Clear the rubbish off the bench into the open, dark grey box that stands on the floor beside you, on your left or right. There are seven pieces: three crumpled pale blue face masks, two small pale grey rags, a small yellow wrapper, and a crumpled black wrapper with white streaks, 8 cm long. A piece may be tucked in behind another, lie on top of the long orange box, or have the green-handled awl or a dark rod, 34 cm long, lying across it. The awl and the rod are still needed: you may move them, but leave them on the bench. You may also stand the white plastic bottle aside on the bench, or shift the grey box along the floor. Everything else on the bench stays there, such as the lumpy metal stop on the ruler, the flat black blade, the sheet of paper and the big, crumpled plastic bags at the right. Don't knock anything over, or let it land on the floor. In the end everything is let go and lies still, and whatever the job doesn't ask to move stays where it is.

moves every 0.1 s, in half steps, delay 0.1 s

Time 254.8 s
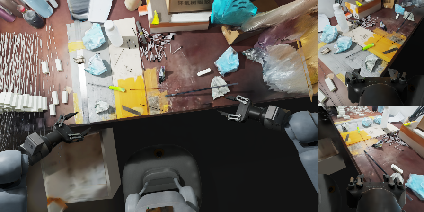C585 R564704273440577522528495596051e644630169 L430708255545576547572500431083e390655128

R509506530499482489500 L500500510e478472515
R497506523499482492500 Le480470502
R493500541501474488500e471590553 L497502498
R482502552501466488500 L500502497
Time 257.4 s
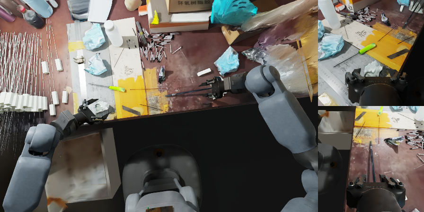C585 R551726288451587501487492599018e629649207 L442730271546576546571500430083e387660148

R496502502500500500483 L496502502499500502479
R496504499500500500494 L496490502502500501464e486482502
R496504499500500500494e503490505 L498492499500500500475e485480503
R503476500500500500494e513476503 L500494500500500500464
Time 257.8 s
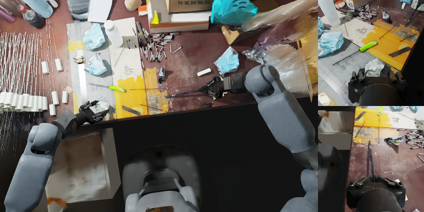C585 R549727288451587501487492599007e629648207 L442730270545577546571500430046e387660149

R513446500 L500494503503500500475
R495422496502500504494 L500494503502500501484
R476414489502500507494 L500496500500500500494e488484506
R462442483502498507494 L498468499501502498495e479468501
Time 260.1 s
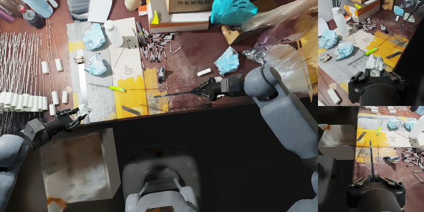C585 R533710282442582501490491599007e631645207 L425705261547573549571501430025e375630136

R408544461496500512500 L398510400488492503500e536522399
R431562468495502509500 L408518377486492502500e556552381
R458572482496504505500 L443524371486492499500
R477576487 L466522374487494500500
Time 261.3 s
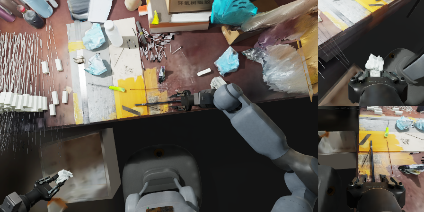C585 R516729274436577500492494599039e625657203 L405727187539586532579487440025e406627088

R528398507502522507500 L486608418485490506500
R533390503500544516500 L485618432488492506500
R559422493496552512500 L481626452491492508500
R575450492495554506500 L478632467491492511500
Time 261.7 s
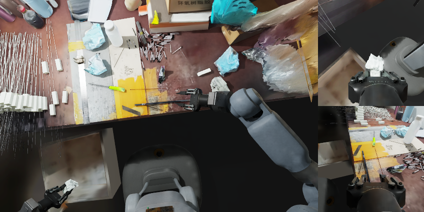C585 R524709277433572518521495598039e634649193 L402751173532591527583487446025e409631088

R585478493493552502500 L478634483491492511500
R583494491493548499500 L476634491494492511500
R585502496491548498500 L474634495493492512500e510588539
R583502494491548498500 L474636495492492514500e518592545
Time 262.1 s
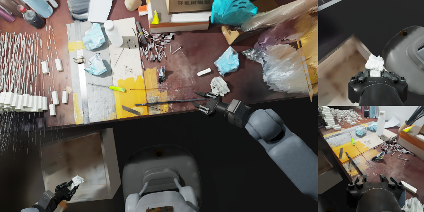C585 R543705279444573540557499582039e642638178 L397779171522594524587492451025e409646095

R582506496491548495508e517448455 L476634499493492512500
R579506496490546497508e512460461 L475634496492492514500
R581508495489544494528 L473636492490492515500
R581512497489546494524 L476638491490490515500
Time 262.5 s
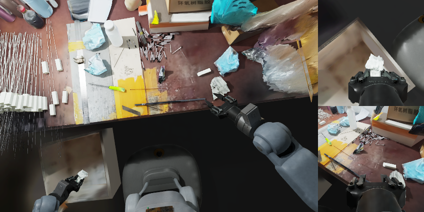C585 R561706279463578551582502557053e644632169 L393807171511597520590499456025e414664107

R571510500491542495537e505482491 L473634492489490517500
R568512500491536493526e508474506 L477632490489492517500
R554512499491526493529 L477618490489492517500
R538510500494518495518 L481606485486490517500
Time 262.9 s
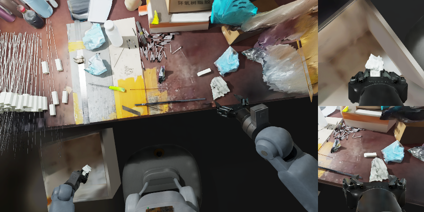C585 R575709279481583553595501532093e644630167 L388834172497599515592508461025e420680126

R520506500498510499510e509466517 L482580484489492514540
R506504499e514448524 L490558484490496510540
R507504498 L490530480492498507540
R506504499 L497510488496498502529
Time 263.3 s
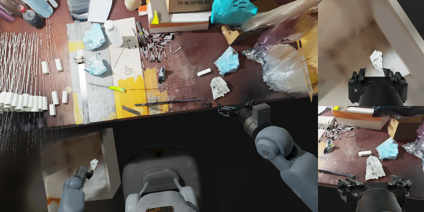C585 R577709280483583553596501528103e645626169 L386846172489599509592514463065e424688142

R504502501 L496500489497500500517
R504500501 L497500498500500500507
hold
L497500495
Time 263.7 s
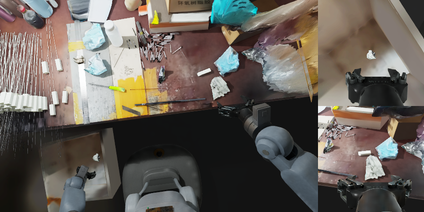C585 R577709280484583553596501528103e646625169 L386846170489599508592513463082e425688143

L497498498
hold
hold
hold
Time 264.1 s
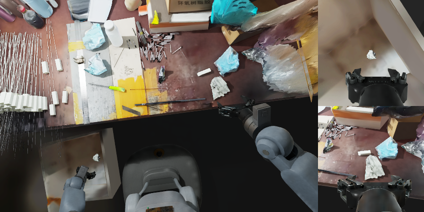C585 R578709280484583553596501528103e646626169 L386846170489599508592513463082e424687140

hold
L510478500502498497500
L521454506505498494500
L532430518513498490500
L542416538518498486500
L547400537517498485500
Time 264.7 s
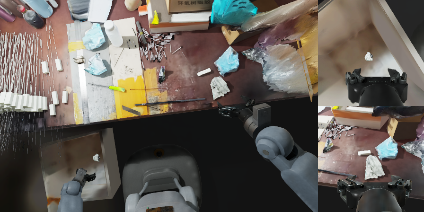C585 R578709280484583553596501528103e646626169 L391834171496599514594509467082e424681124

L551388542518496486500
L557380544518496486496
L561376543517494485500
L557374544517494488495
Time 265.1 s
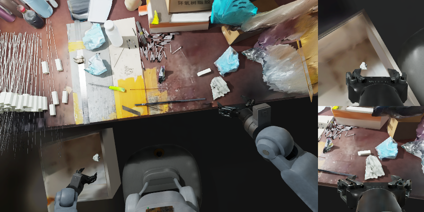C585 R578709280484583553596501528103e646626169 L401813177504597523596503472080e424671107

L558374543517494488500
L561374543517494485500
L556372542514494486500
L549372544514494488500
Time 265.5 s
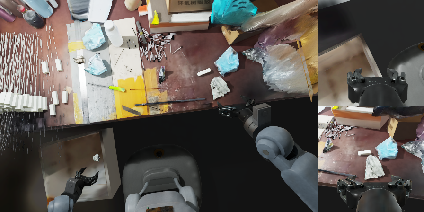C585 R578709280484583553596501528103e646626169 L412785185512593535597496478076e428659092

L549372548514494488500
L543372549514494488500
L538370552514494488500
L533370552514492488500
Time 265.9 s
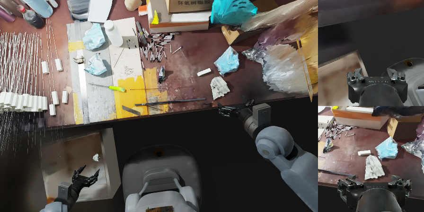C585 R578709280484583553596501528103e646626169 L421759194518588544598489483076e432651085

L531370555516492490500e528480481
L525372555515492491500
L521372557513492493500
L523374561515494494500
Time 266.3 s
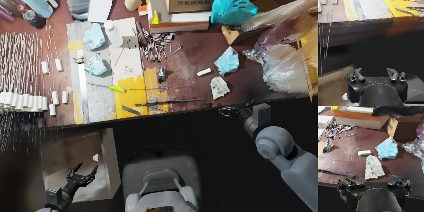C585 R578709280484583553596501528103e646626169 L425733205520582553598484488076e433646082

L526376564516494492500e432440492
L537390572516496492500
L555408576515500494500
L576432588516500490500
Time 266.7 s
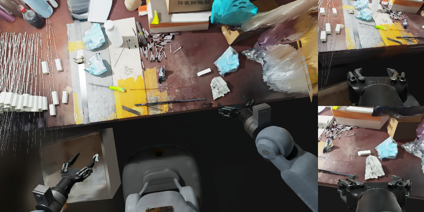C585 R578709280484583553596501528103e646626169 L432710221522574564597479491076e422641085

L590452593514502488500e418532563
L594474591510504487500e417550583
L595490590509504489500
L585498582506502492500
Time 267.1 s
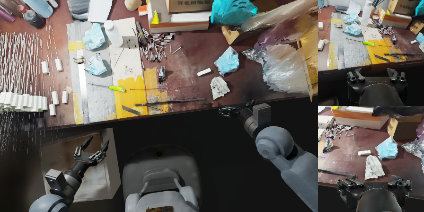C585 R578709280484583553596501528103e646626169 L450704240528567569595472488076e407649100

L579498577502502494500e450564609
L574498571e454556614
L568498569501500498500
L568500566500500500500
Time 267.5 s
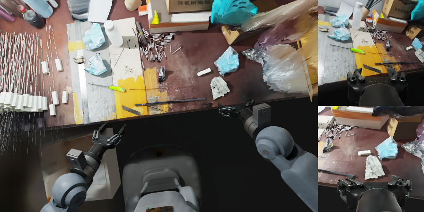C585 R578709280484583553596501528103e646626169 L465704255530566569595470488076e401664122

L569500567499500502500e496554622
L570500570499500504500
L573502572499500507500
L577506576496500512500e526538661
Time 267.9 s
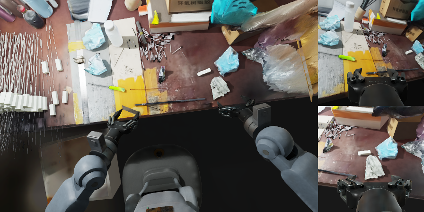C585 R578709280484583553596501528103e646626169 L479705268526568569596473490076e404675148

L581510581493502515500e535524675
L585512590494504521500
L590518593494506523500
L575514577495508519500e548480642
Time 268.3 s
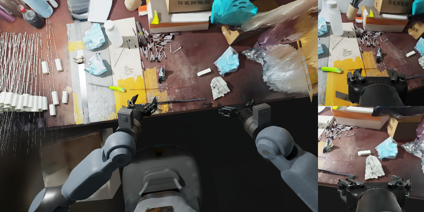C585 R578709280484583553596501528103e646626169 L497708285518574564598485489076e413680179

L550514560498506516500e532472604
L522508533500502510500
L508504509
hold
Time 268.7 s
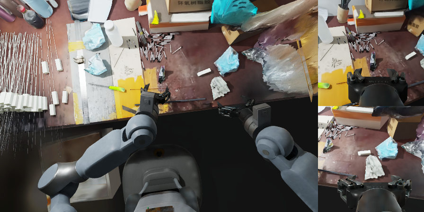C585 R578709280484583553596501528103e646625170 L503710293514576563599492487076e419677195

hold
hold
R490516538 L510526523
R480530574 L517552546
R491540599e470596571 L517570556e505478539
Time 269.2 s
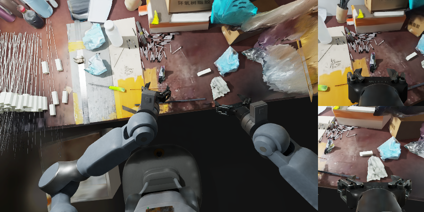C585 R576713285483583552596501528103e644629177 L506714297515576563599492486076e420676198

R477550607e452632564 L514574560500500500500e504472547
R481564576 L507566556
R495576545 L506560548
R498580522 L505534527499500502460e502478532
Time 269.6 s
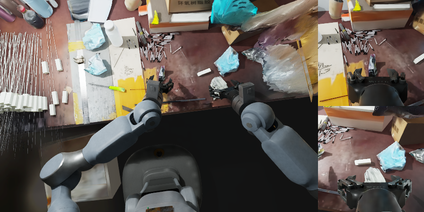C585 R572726300483583553596501529103e638644187 L509728308516576563599492486076e422673205

R499568517e488512529 L498512509500500500460e487470530
R503532505498502499483e505480527 L497500508502500501460
R509500495498500499483 L500504503500500500460
R505482497501500498469 L503502502500500500465e492478519
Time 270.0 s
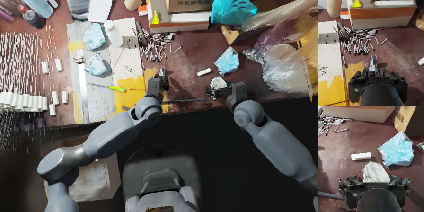C585 R572734302484583553596501528090e636646190 L508730310515576563599492486022e421669209

R498486493500500500478 L503502502500500500479e489472524
R497490495500498500468e513466513 L494474498502500501483
R501492496500498500478e515462517 L495446491500498500483
R501492498501500498469 L494416485502502497483
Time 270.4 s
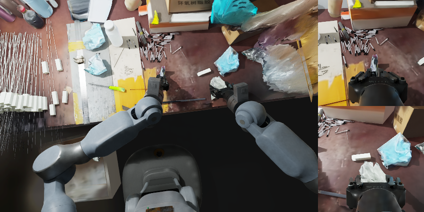C585 R573732301484584552596501528058e638642191 L508726309514576563599492487018e418665211

R498494499502500501474 L492402481505506497490e455462505
R496494499502500501480 L478424480506508499490e446456501
R500496497500500500494e506478512 L479446481508510499490
R498470493e513460510 L488480483504506498490
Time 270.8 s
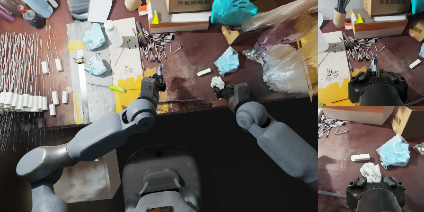C585 R572732300484583553596501528036e640638192 L503711305518574565598491483018e411659212

R503440492 L501492493e484474510
R493414492503500500500 L507498498e492470519
R485402490507502501506 L499496502
R471420495509502502500
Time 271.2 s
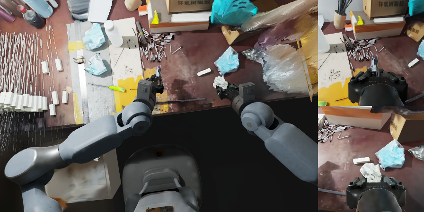C585 R573717299485583554597500526035e642631192 L503710304519573565598491481018e407655212

R460448496508502503500
R470476497 Le496482512
R486490499 Le496482512
R497496500e501490506 L500498503
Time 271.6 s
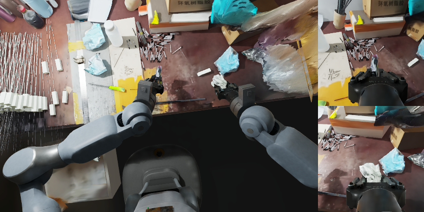C585 R568711298485581557597501525035e643629192 L503710304519573565598491481018e407654212

R497496500
hold
hold
hold
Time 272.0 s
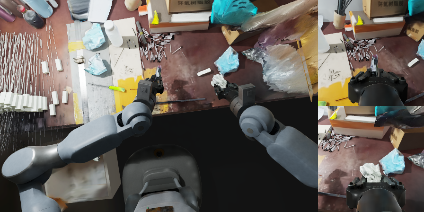C585 R568711298484581557597501525035e643628192 L504710304519573565598491481018e406653213

hold
hold
hold
hold
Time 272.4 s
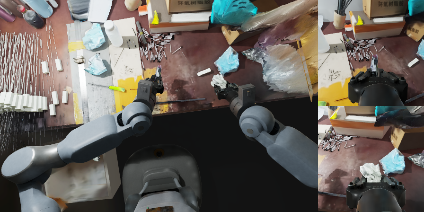C585 R568711298484581557597501525035e642629193 L503710304519573565598491481018e404652212

R460494502502504504500 L466490481503506500505
R421486507504508508500 L432480464506512499500
R373488507506508512500 L396484448507518501500
R360490512507510511500 L393490436507524501500
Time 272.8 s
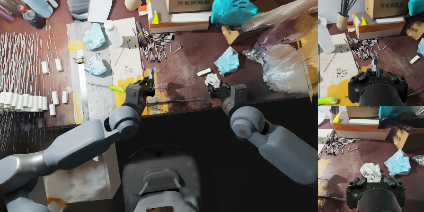C585 R555709300486578560598503519035e635641198 L491707298526571566596490473018e393646201

R350496509504508511500 L387496434503524502500
R356498514504510508500 L397496434500524503500
R380526513499512504500 L398492442501522506500
R399550509496510502500e405558553 L398494445498522506500
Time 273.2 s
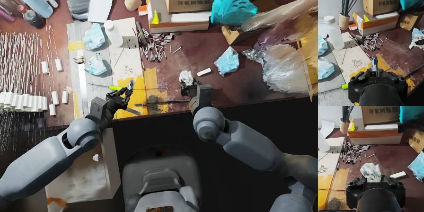C585 R526710302486576563599509511035e618661209 L468706285536570562589493456018e376631179

R440570509496508499500e438532533 L401494448497522508500
R464576507 L393496452494520511500
R483574502 L393496449493522512500
R487568497 L389496451492520514500
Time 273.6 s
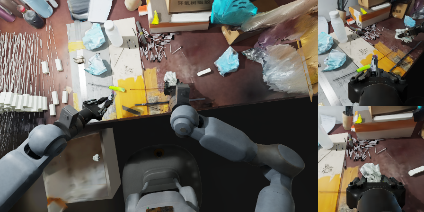C585 R516723303488577563599509508035e606669214 L449705273542575551580496440018e370619163

R496538499498502499540 L387498447488520516500
R501514498498502499540 L385496445485522516500
R500500500500500500540 L385500433482520516500
R500498500500500500540 L387504421480520520500
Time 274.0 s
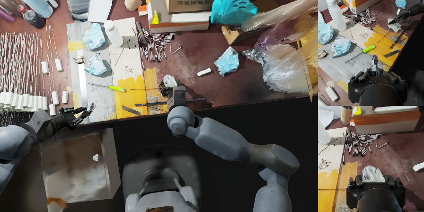C585 R515728303489578562599509507075e605670214 L426705259541584535568497427018e370612152

R503472480500500500528 L400510404476522521500
R507446459500500500515 L415512395473524522500
R500422462 L437518382470526522500
R497410472 L454522377468526521500
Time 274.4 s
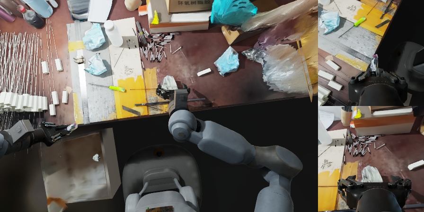C585 R517719297490578561599508507103e607669214 L408708236530595509554491417018e370609146

R495418491 L479526371468528518500
R496438499 L491532366469530517500
R530470511495508506500e523472513 L502536362470530515500
R561488523489516511500e544462502 L504540363472530516500
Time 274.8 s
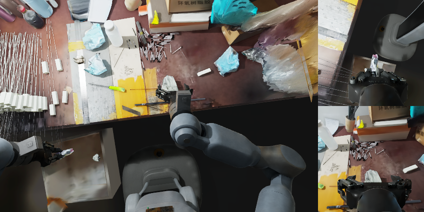C585 R518707295488579560599511505103e609666215 L404715208516597482538477410018e370608143

R600492541487530510500 L504554368476530514500
R613496543481538511500 L503564373479530514500
R623498544479542511500 L496582385483526512500
R627498546480546510500 L498594399488522509500
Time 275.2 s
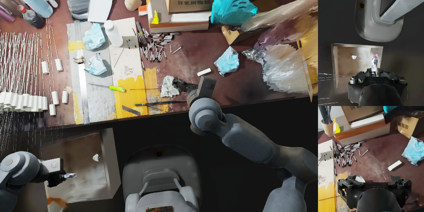C585 R540707302494586551596518479103e617659215 L403728183500594466522467408018e370608144

R627498546479548507500e522458517 L491610417492516507500
R622498545477548507500e527440531 L488620432495512506500
R625496548476548504500 L477628454499506507500
R622498545478548503500 L476632466503504505500e505576522
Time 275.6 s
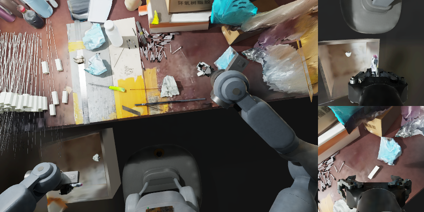C585 R564706310504594535582517445103e622649218 L401753170492593465514466407018e370616150

R600498535483538499500e518422535 L470634479507504508500e513588510
R579496529488528499500e512438527 L472648481508502506500e519598512
R540498517493514499500 L473644479506502505500
R518500509 L464636494508500509500
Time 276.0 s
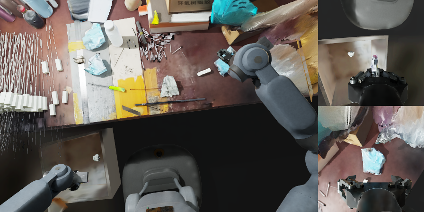C585 R579706315510597524569511428103e624637224 L397782169489595471513473405018e374634155

L468636492507500508500
Re509470505 L467636490508500506500
Re511464506 L462634490509500507500e554600496
R509498502 L461634488507500508500e566602494
